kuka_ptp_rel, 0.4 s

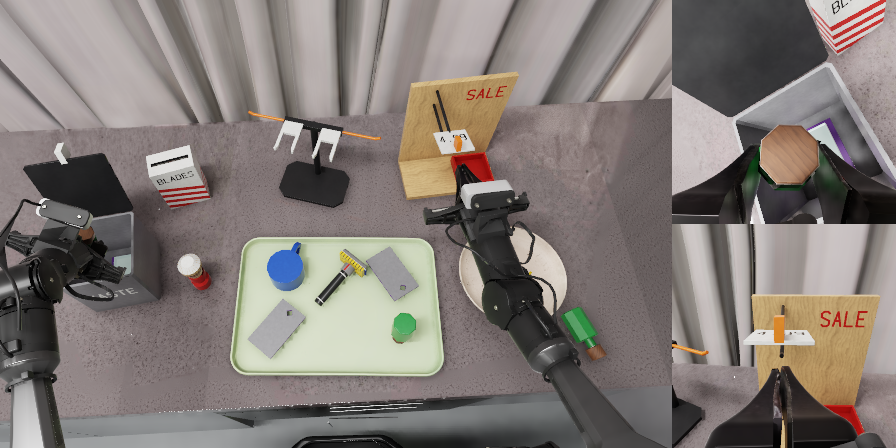R joints 15 75 -49 18 -19 -16, 426 -212 217, 99 13 -8, 13 -99 0, 0. L joints 20 74 -73 -2 53 41, 341 402 173, 61 21 -77, -23 -88 -42, 36. Camera 17 -8 848, 46 0 -89, -3 -100 -2

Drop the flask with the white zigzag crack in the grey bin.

L: PTP_REL {A1 -0.02, A2 -0.22, A3 0.10, A4 -0.14, A5 -0.08, A6 0.02}
L: GRIP(56.5)
